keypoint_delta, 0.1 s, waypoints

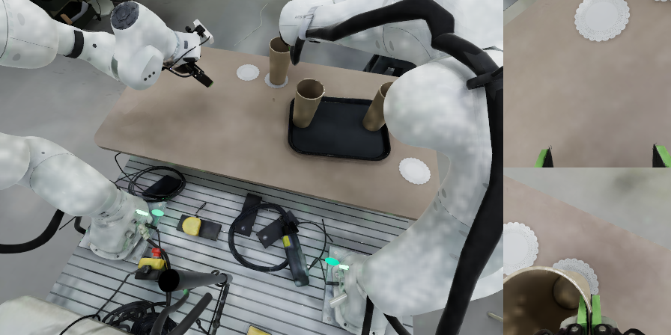R 134 556 765, -14 91 40, 97 6 22, 6. L -183 587 658, 28 86 43, 68 14 -72, 87. Camera 703, -2 89 45, 100 2 0

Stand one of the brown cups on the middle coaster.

R500499500481499496520502505
